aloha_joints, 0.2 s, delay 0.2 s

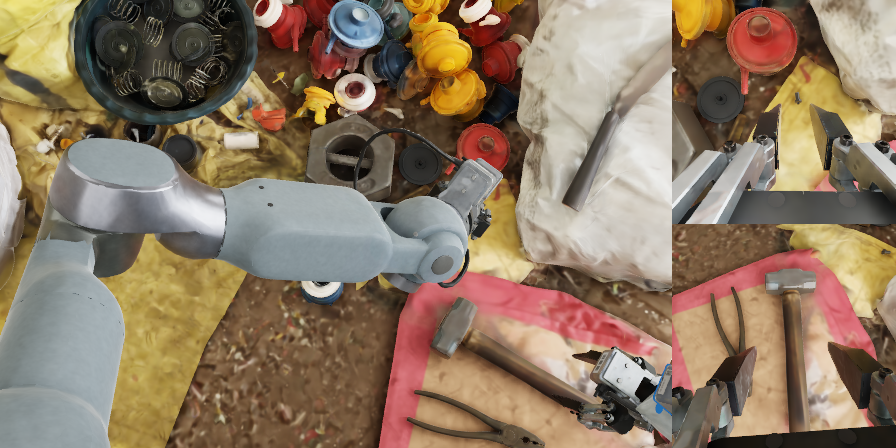R joints -25 10 -62 107 30 -6 -20, 260 -238 185, 16 50 -85, 95 -30 0, 59. L joints 12 -73 70 -77 -93 15 -43, 493 -73 126, 49 -23 -84, -42 -91 0, 23. Camera 115 43 1222, 26 6 -96, 23 -97 0
[0.216, -1.281, 1.220, -1.337, -1.631, 0.258, -0.756, 0.23, -0.444, 0.181, -1.080, 1.875, 0.532, -0.111, -0.351, 0.59]

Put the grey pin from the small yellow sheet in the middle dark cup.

[0.272, -1.385, 1.234, -1.110, -1.603, 0.208, -0.643, 0.24, -0.444, 0.181, -1.080, 1.875, 0.532, -0.111, -0.351, 0.59]
